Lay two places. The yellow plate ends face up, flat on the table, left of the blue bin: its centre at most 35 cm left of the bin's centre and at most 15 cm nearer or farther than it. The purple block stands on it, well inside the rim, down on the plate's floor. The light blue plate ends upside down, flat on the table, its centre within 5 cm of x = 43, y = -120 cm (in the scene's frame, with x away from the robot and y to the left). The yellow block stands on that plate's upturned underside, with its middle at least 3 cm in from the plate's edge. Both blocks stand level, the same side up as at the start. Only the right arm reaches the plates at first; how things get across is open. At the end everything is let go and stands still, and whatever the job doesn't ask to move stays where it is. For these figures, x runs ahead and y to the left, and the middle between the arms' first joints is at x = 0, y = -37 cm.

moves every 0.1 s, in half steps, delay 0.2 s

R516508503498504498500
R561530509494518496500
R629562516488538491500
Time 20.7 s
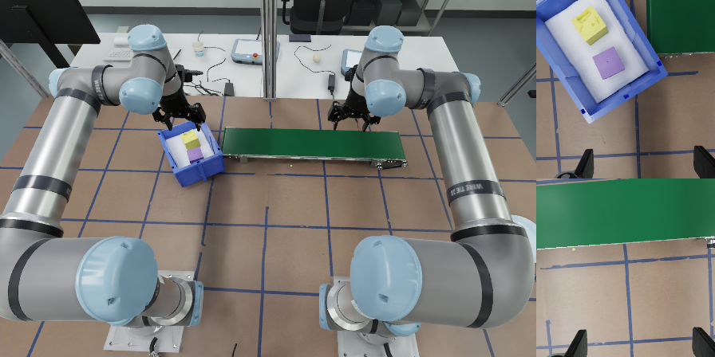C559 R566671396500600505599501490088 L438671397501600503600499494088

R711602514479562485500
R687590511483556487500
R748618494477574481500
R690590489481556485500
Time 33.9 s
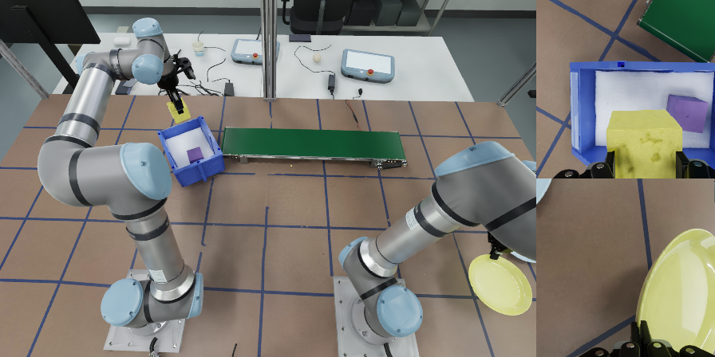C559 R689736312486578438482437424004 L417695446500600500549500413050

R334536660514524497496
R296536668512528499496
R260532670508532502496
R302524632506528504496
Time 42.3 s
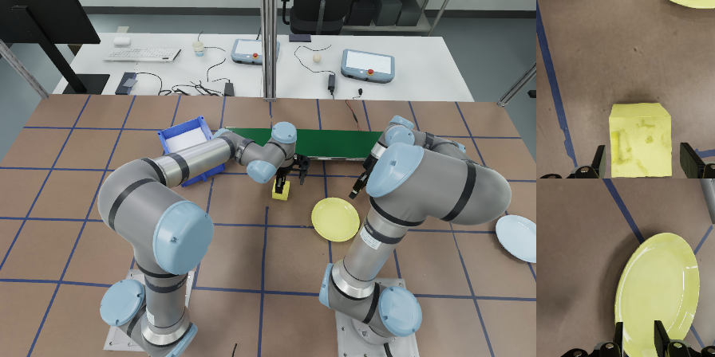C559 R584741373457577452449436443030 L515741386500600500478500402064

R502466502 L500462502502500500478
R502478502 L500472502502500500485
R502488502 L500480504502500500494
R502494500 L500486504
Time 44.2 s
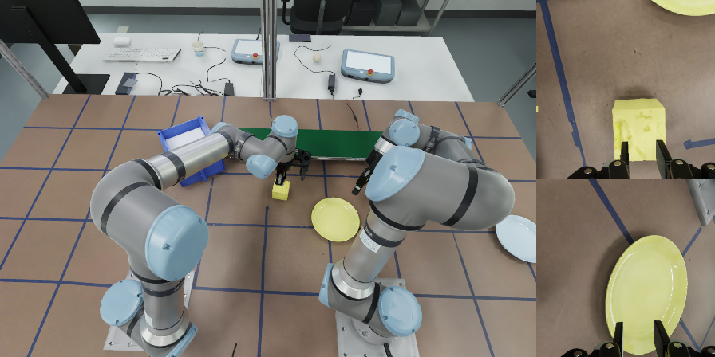C559 R585735374458577453448437443030 L515734386500600500478500402028

R684572527509530445500
R724578527511538435500
R757578521512548425500
R707558514509538441500
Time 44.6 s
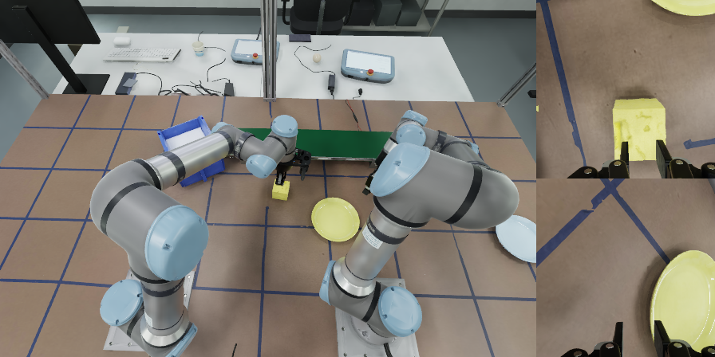C559 R601741377467585459433448447030 L515734387500600500478500402028

R726552503511546435500
R746544490513552429500
R779536476514562417500
R725524475513550433500
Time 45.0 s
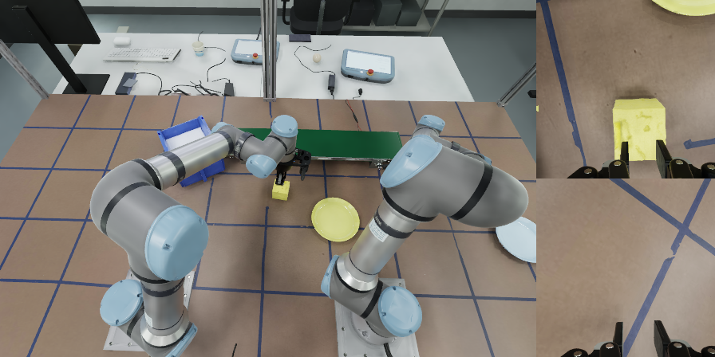C559 R629749379485593467414472458030 L515734387500600500478500402028

R738512458513558429500
R745498440514562425500
R760486419516570419500
R705486430513556435500
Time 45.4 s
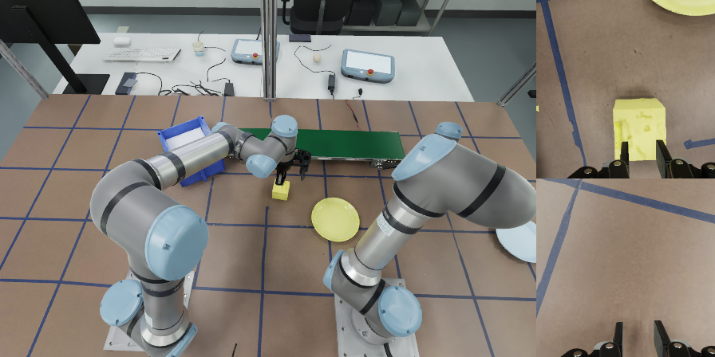C559 R655752377505596473403499476030 L515734387500600500478500402028

R702474414513560433500
R689466402513560433500
R687456391515562431500
R672452383515562433500
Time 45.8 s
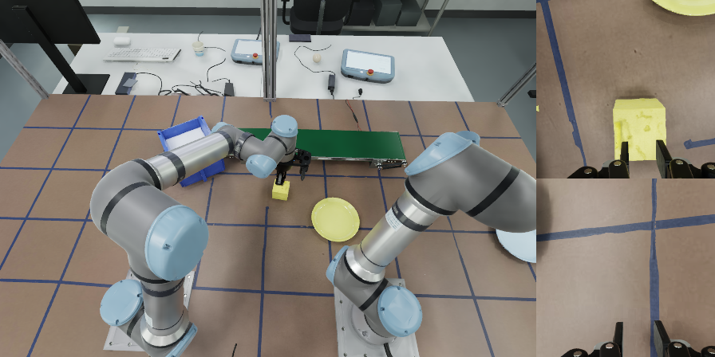C559 R687750368530592474406533506030 L515734387500600500478500402028

R649452386513556439500
R617456400512546449500
R582468424508534462500
R550480449505522476500
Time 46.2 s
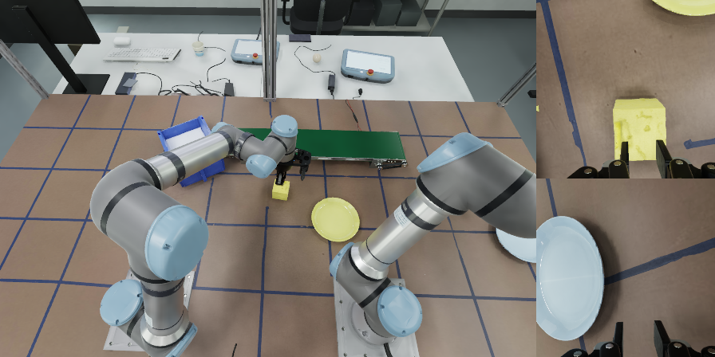C559 R708744355548583470423556530030 L515734387500600500478500402028

R526490469503514486500
R513498483502508494500
R506502492
R502504496
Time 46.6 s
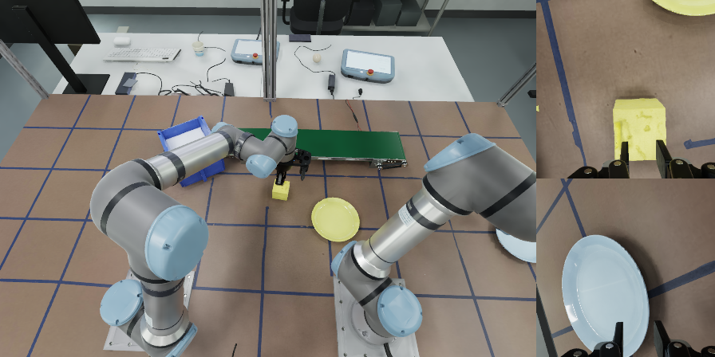C559 R716740348554577466434564540030 L515734387500600500478500402028

R500504498
R500504498
R500504500
hold
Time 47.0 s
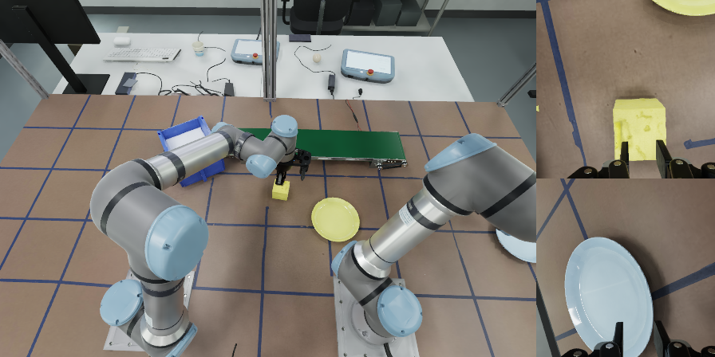C559 R716740347554577466435564541030 L515734387500600500478500402028

hold
L508502500496498498500
L530508499488492497500
L560516499476484493500
L592528495460474492500
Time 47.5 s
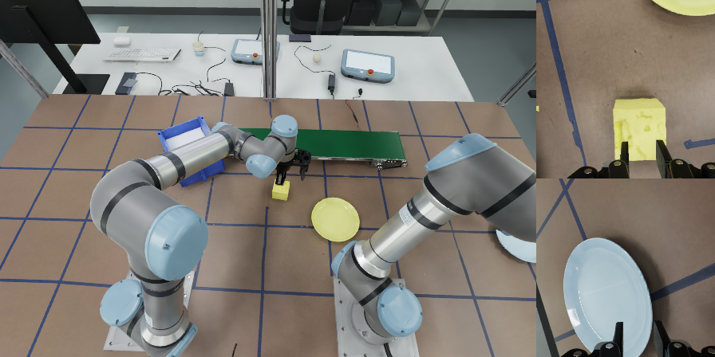C559 R716740347554577465435564541030 L516734387500600500479500402028

L624534492445466491500
L647538485433458491500
L661536480426450494500
L665534474420446498500
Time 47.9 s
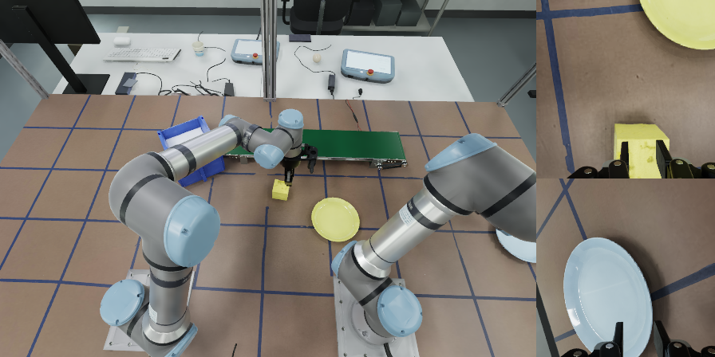C559 R716740347554577465435564541030 L525737386504599486488486402028

L659528472420444502500
L643522473426448504500
L621516476436454505500
L591512481452466504500
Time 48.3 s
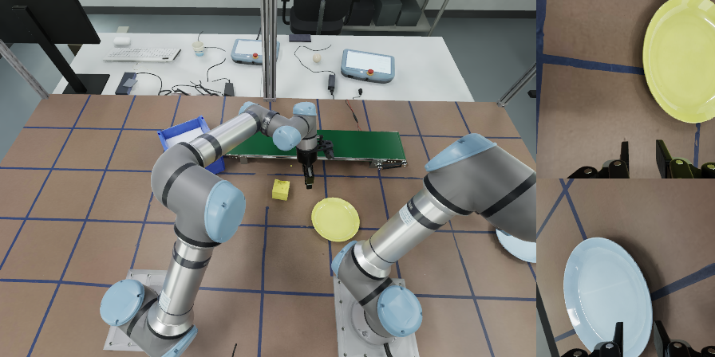C559 R716740347554577466435564541030 L545741384512589457507456411028

L559508487468478504500
L534506490480488503500
L518504493490494502500
L510504496494496502500
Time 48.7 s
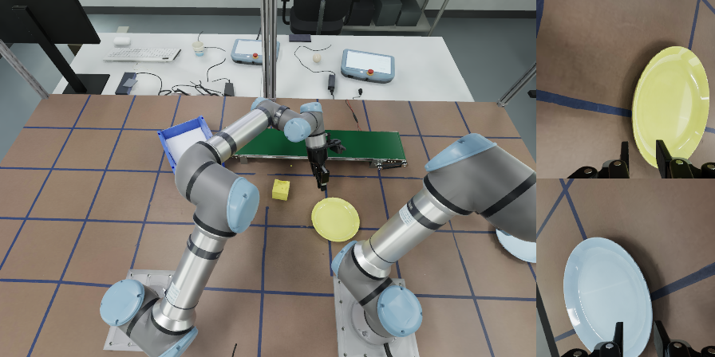C559 R716740347554577466435564541030 L556742382519579441521438424028

L506504496
L504504498
L502504498
hold
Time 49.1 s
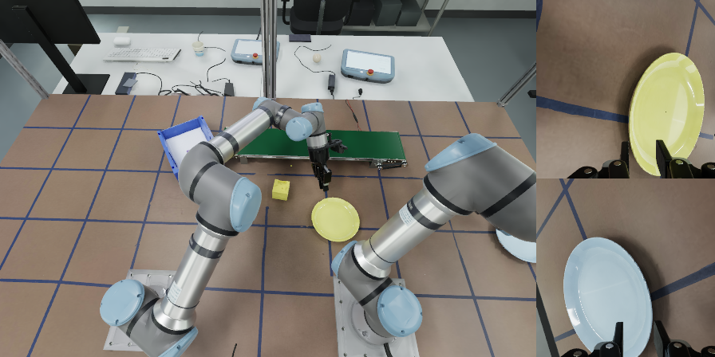C559 R716740347554577466435564541030 L558742382519577439523436427028

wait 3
R502508498 L504510494
R506516498 L506518492
R510526498 L509524488
R512532497 L509532486
R514536497 L509534484
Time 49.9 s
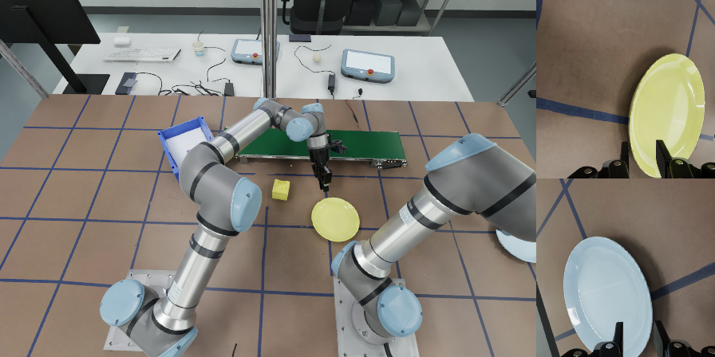C559 R717741347554577466435564541030 L558743381520577439524436427028

R514536499 L511536483
R516536499 L511536481
R516536497 L511536481
R518536495 L509534480
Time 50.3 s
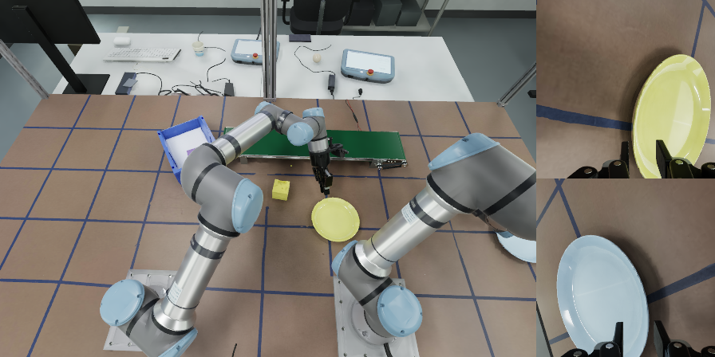C559 R718745347554577465435564541030 L560747379519577439524436427028

R520534493 L509534480
R520532491500500500493 L507530480500500500492
R520530491500500500493 L505528482500500500492
R516526491500500500486 L503524486500500500486
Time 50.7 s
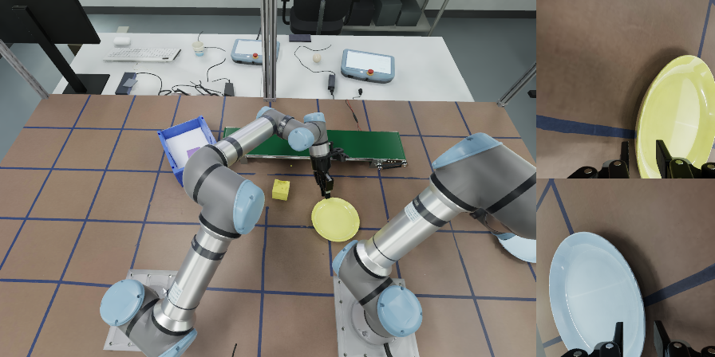C559 R720749346554577466435564541030 L561751377519577439524436427028

R512522493500500500486 L503520490500500500486
R510518496500500500485 L502516492500500500484
R506516498500500500486 L502514494500500500488
R504514498500500500483 L500512496500500500484
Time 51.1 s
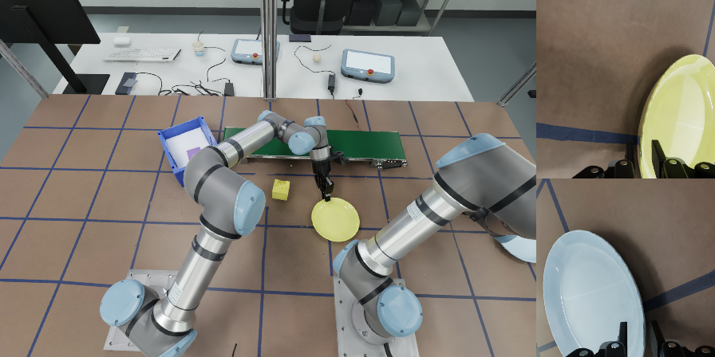C559 R722752345554577465435564541020 L561754375520577439524436427018

R504512500500500500484 L500510496500500500486
R502508500500500500490 L500506498500500500490
R502504500500500500491 L500504498500500500493
R502492500500500500495 L500494500500502500494
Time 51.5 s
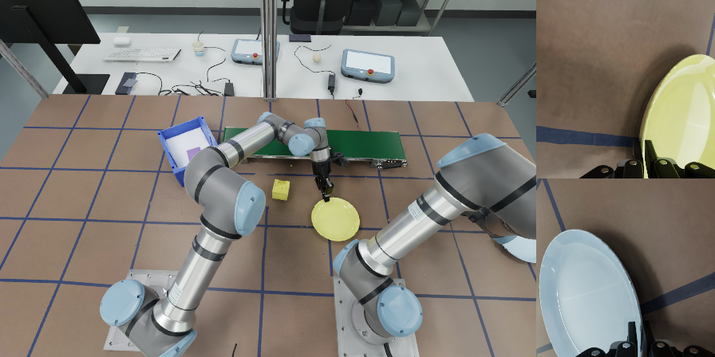C559 R722754345554577465435564541007 L562755375520577439524436427007

R500484500500500500495 L500484500500502500494
R500474500500500500495 L500476500
R502466500 L498470500
R502462500 L498464500
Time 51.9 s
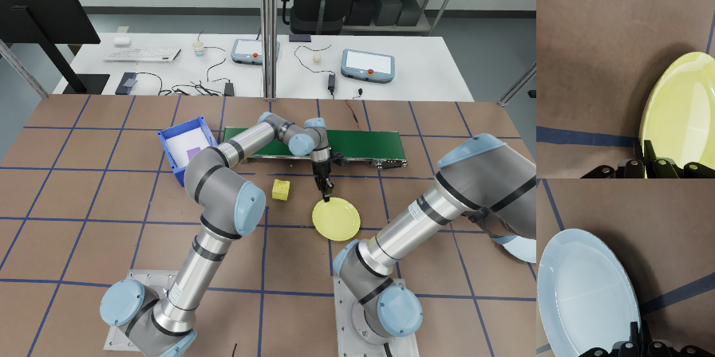C559 R722754345554577465435564541005 L562754375519576439524435427006

R502460500 L500458500
R502460500 L500456502
R502460500 L500456502
R502460500 L500456502
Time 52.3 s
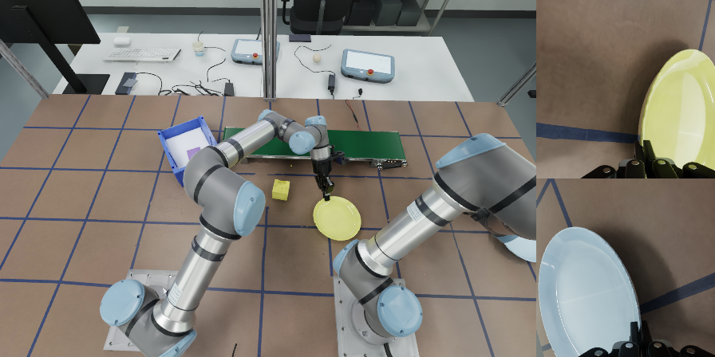C559 R722750345554577465435564541005 L561752375519576438524435428005

R502460500 L500456502
R502468500 L500464502
R502476500 L500474502
R502484500 L500482502
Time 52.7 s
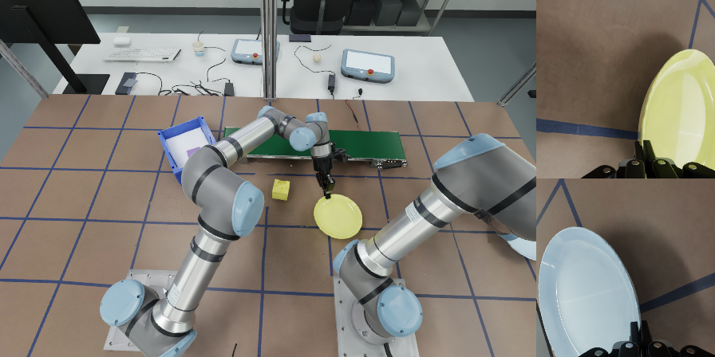C559 R722745345554577465435564541005 L562747375519576438524435428005

R502490500 L500488502
R502494500 L500492502
L500494500
hold
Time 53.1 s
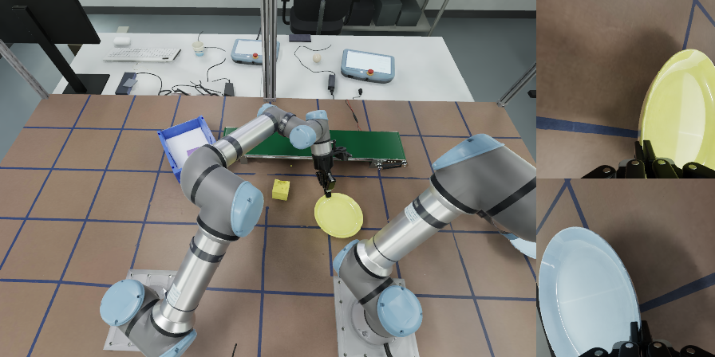C559 R722743345554577465435564541005 L562745375519576438524435427005

hold
hold
hold
L500504498
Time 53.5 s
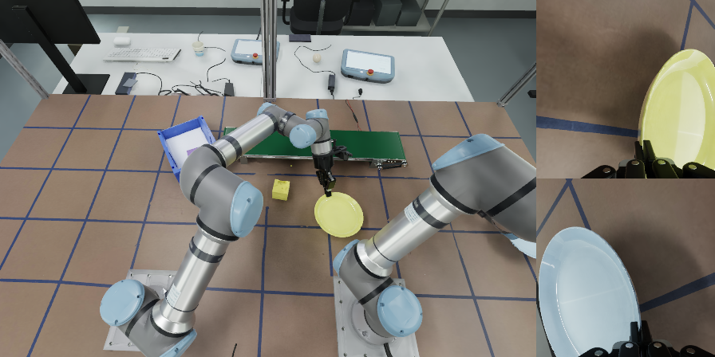C559 R722743345554577465435564541005 L562744375519577439523436427005

L500504498
L500504500
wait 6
L493500510500498500496
L474494537500492500496
L444482579500484500496
L402468629500474500496
L355452677500462500496
L373454650500468500496
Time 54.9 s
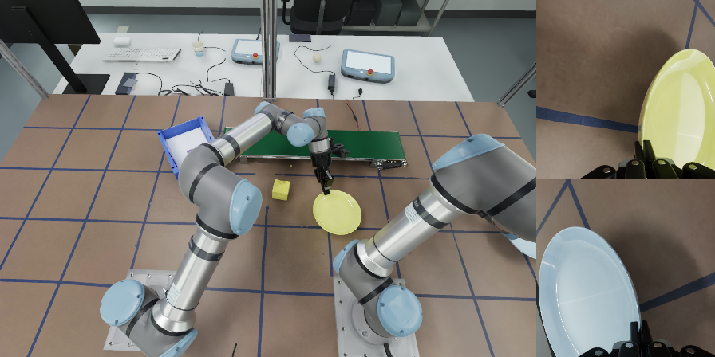C559 R723743345554577466435564541005 L560744377520577439524436427005

L333444681500460500496
L286436703500452500496
L318444667500460500496
L263432692502450500496
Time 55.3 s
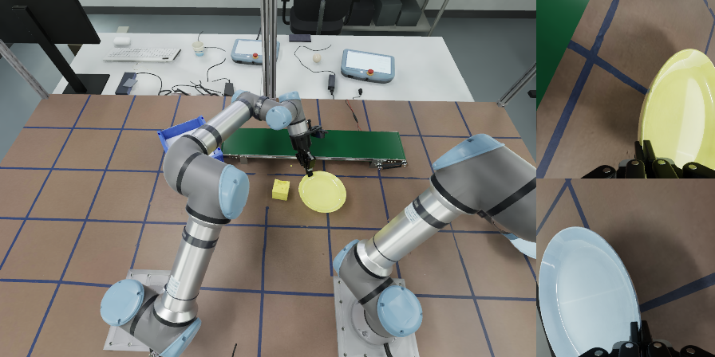C559 R722743345554577465435564541005 L542739399529576443536436432005

L319448639502462500496
L256434662502452500496
L310450620500462500496
L237436641500450500496
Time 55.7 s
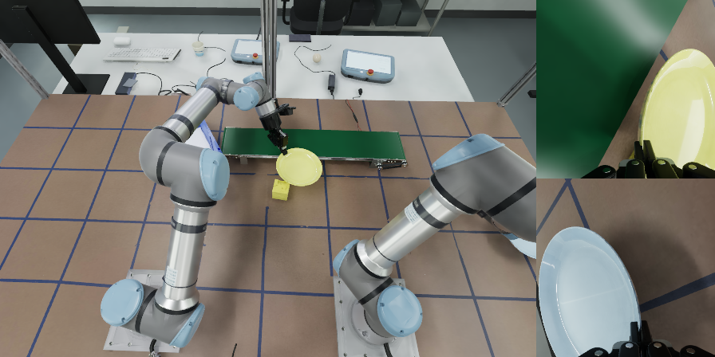C559 R722743345554577465435564541005 L517732421539577449548436440005

L293448604500462500496
L216432620500450500496
L276446587500460500496
L200430595500448500496
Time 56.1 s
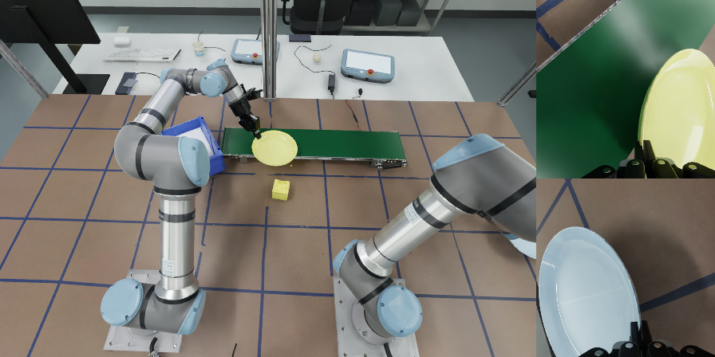C559 R722743345554577465435564541005 L494727435547577456557436448005

L267444568502460500496
L193430567502448500496
L262444546502460500496
L189430535500448500496
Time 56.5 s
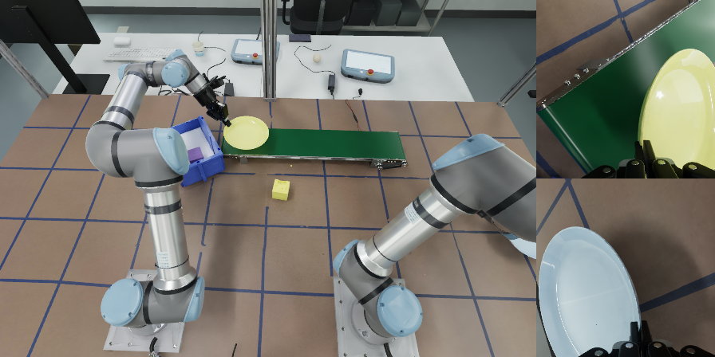C559 R722743345554577465435564541005 L459719448555577467566436461005

L261446522500458500496
L196432507500448500496
L266446500500460500496
L209434478502450500496
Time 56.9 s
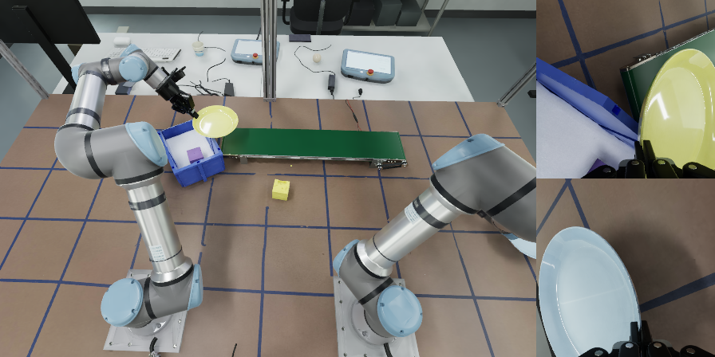C559 R722743345554577465435564541005 L426713453560577478572436475005

L277448479502462500496
L227436455502452500496
L294452460500464500496
L253442436500454500496
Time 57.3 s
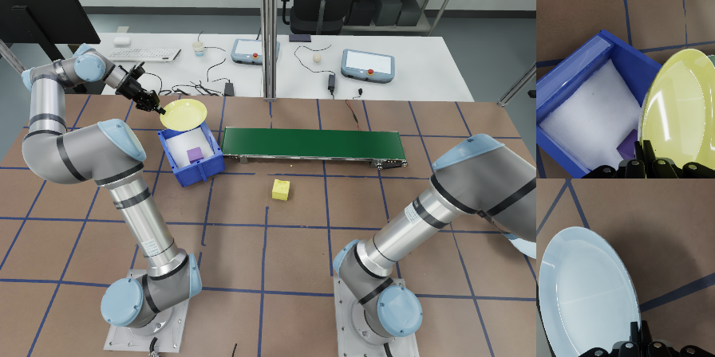C559 R722743345554577465435564541005 L394706452563577490576436489005

L229436413500450500496
L280446427500458500496
L271444409502456500496
L283446401502458500496
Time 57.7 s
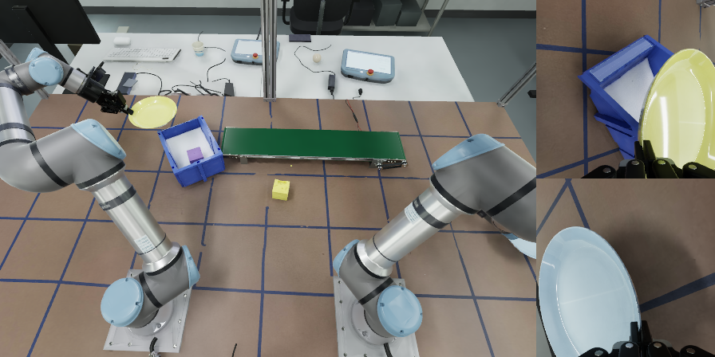C559 R722743345554577465435564541005 L369701447564577500577436501005

L293446396502458500496
L319452401500464500496
L364464421500472500496
L413474444500482500496
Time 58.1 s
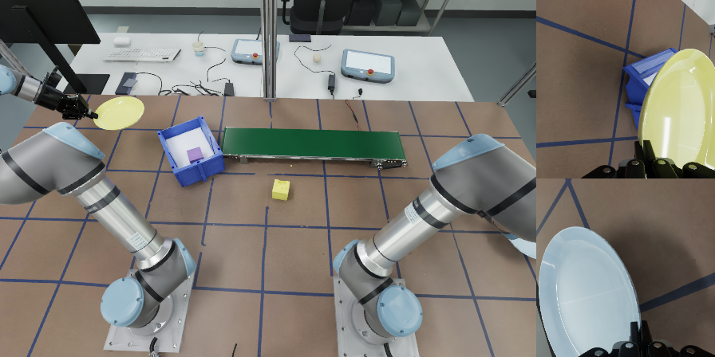C559 R722743345554577465435564541005 L338694435563577513575436516005

L450482466500488500496
L475488481500494500496
L488490491
L496494496
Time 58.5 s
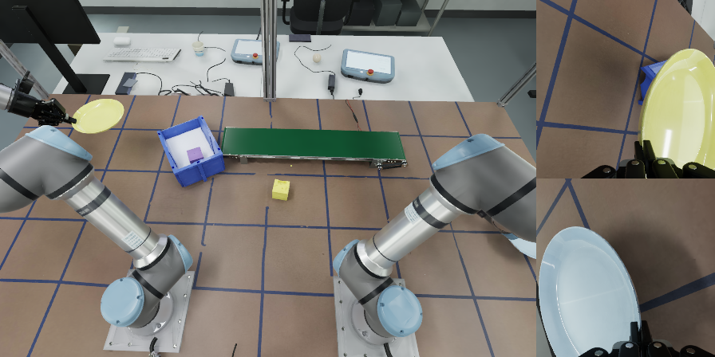C559 R722743345554577465435564541005 L325691427562576519573436523005

L498494498
L498494498
L500496498
L500496498
L500496498
L500496500
L500496500
L500496500
L500496500
L500496500
L500496500
R496492504504500508495 L500506500
R495484510509500514495 L500518498
R491474512513500521495 L500530498
R491468516517500525495 L500540498
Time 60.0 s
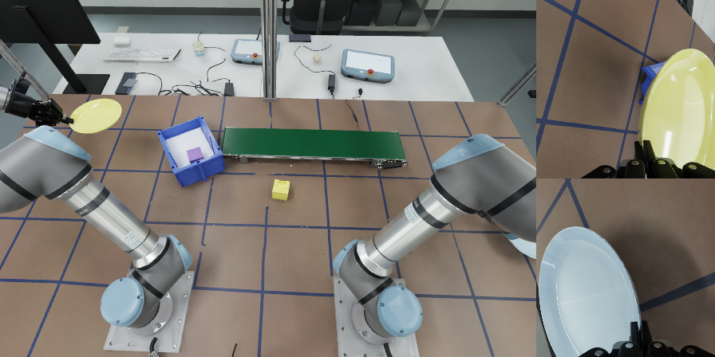C559 R722743345554577466435564541005 L324690426562576519573435524005

R489464517517500527495 L500544500
R489462517519500529495 L500546500
R487462519520500531495 L500546500
R487462519520500531495 L500548500
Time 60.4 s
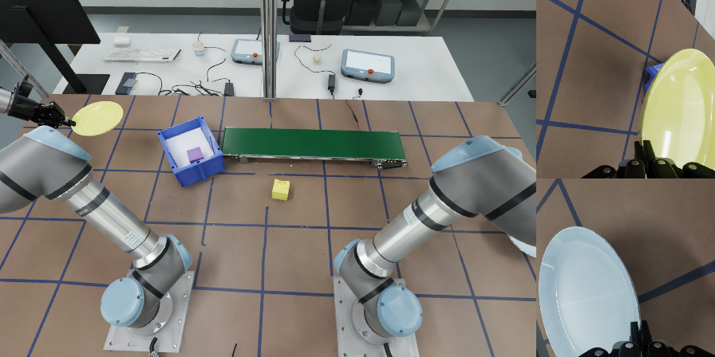C559 R721740347546584471429554545005 L324694426561577519573436524005

R487462519520500531495 L500550500
R487462519520500531495 L500552500
R487460519520500531495 L502552500
R487460519520500533495 L502554500
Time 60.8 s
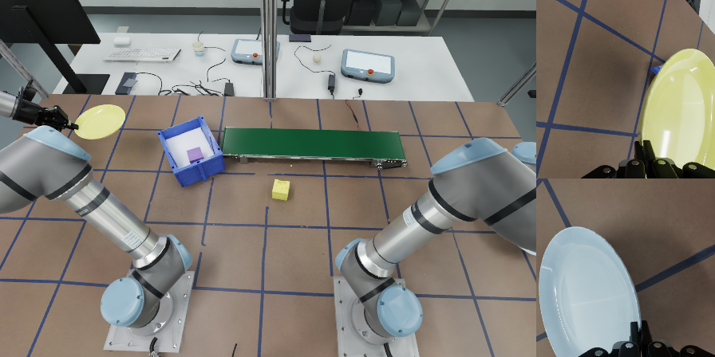C559 R720735349534591478423541549005 L324699426561577520573436523005

R487460519522500533495 L502554500
R487460519522500533495 L502554500
R485462521522500535495 L502554500
R485462521522500535495 L502554500
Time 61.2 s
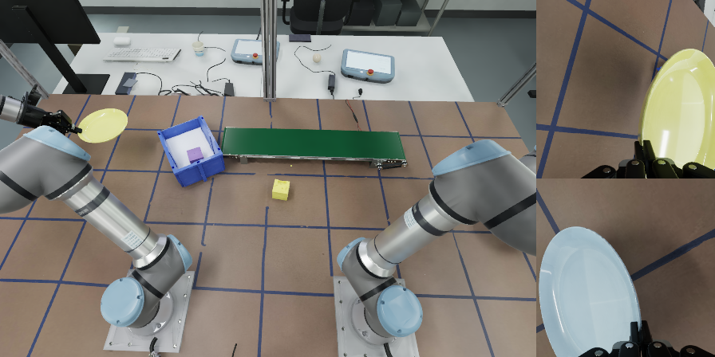C559 R718731352522597486418526551005 L324704426561577520573436523005

R485462521522500535495 L502552500
R485460521522500535495 L500552500
R485460521522500535495 L500552500
R487462521522500535495 L502554500
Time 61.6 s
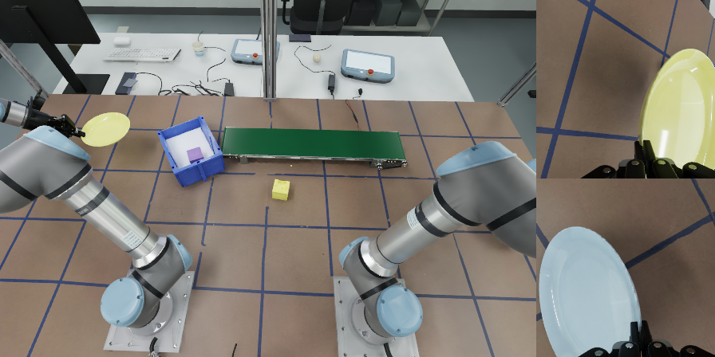C559 R716726354507600495416509553005 L324709426561577520573436523005

R485464521522500535495 L502554500
R485464521522500535495 L502554500
R485464521522500535495 L502554500
R485464521522500537495 L502554500
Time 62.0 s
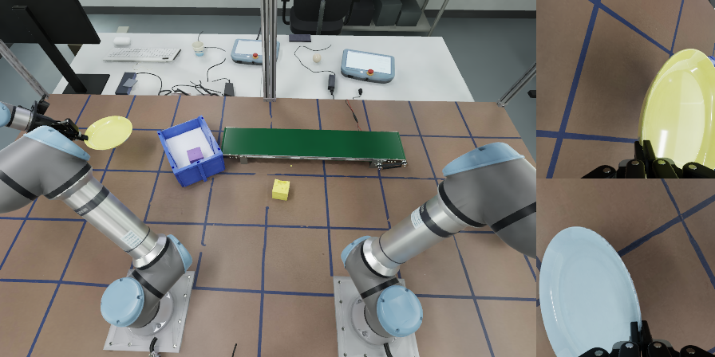C559 R715721357493600504416492553005 L324715426561577520573436523005

R485466523524500539495 L502554500
R485466523524502541495 L502554498
R483468525526502543495 L502554498
R483468527528502545495 L502552498
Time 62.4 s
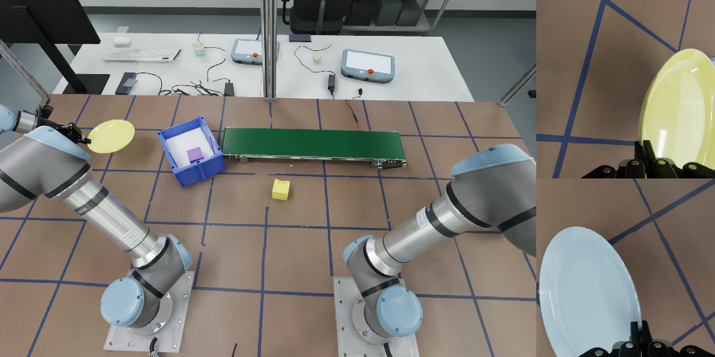C559 R713717359478597513418474551005 L324720426561577520573436523005

R481470529530500547495 L502552500
R481470529533500550495 L502552500
R480474531533500552495 L502554500
R480478531535500554495 L502554500
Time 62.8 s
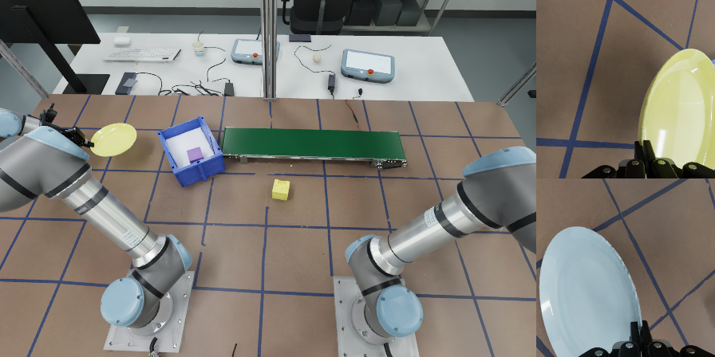C559 R710713363461589524425454547005 L324726426561577520573436523005

R480484533535500554495 L504554498
R482488533535502554495 L504552498
R485492525526502543495 L504542498
R487500523524502541495 L502540498
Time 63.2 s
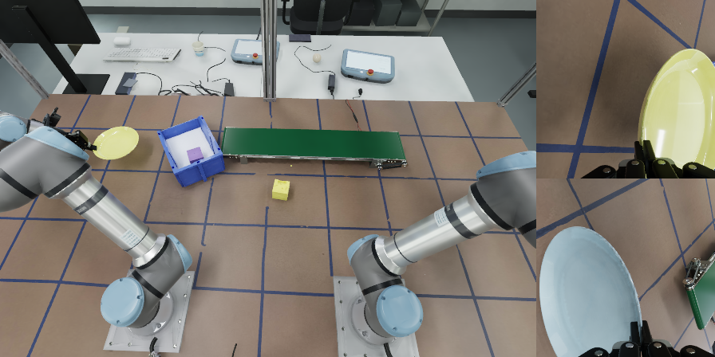C559 R708710366445576534435435540005 L324730426561577520573436523005

R489506521522502537495 L502538500
R489510519522500535495 L502536500
R489514519520500531495 L502536500
R491516516517500529495 L504536500
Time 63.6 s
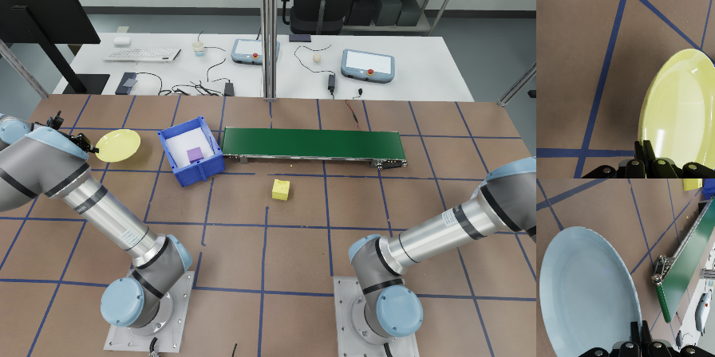C559 R706709369431558543451419531005 L324735426561577520573436523005

R493516514515500525495 L504534498
R493516512513500523495 L504532498
R495516510513500519495 L504530498
R495516510511500517495 L504528498
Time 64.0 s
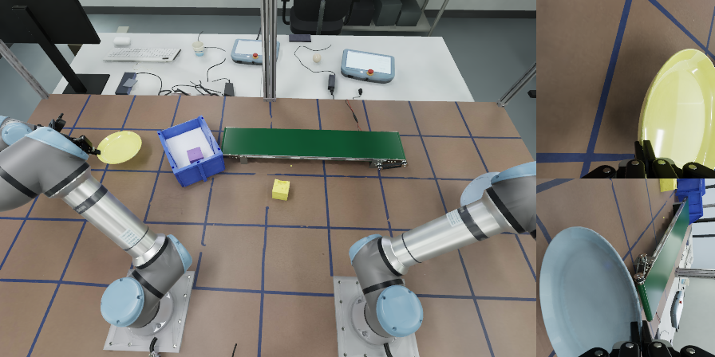C559 R705711372425546547461411525005 L324738426561577520573436523005

R496514508509500516495 L504526500
R496514508509500514495 L502524500
R496512506507500514495 L502522500
R496512506507502512495 L504520500
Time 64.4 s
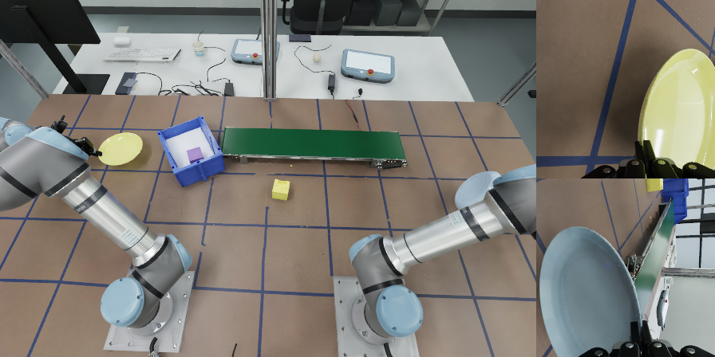C559 R704712373422538549467408520005 L324741426561577520573436523005

R498510504504502510495 L504518498
R498510504504502508495 L504518498
R498510502504500508495 L504518498
R498510502504500508495 L504518498
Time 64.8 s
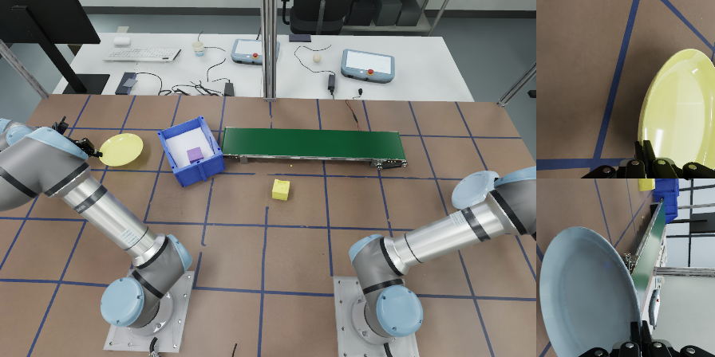C559 R703713374420534550471406518005 L324742426561577520573436523005

R498510502504500508495 L504518498
R498510502504500508495 L504518500
R498510504504500508495 L504516500
R498510504504500506495 L502516500
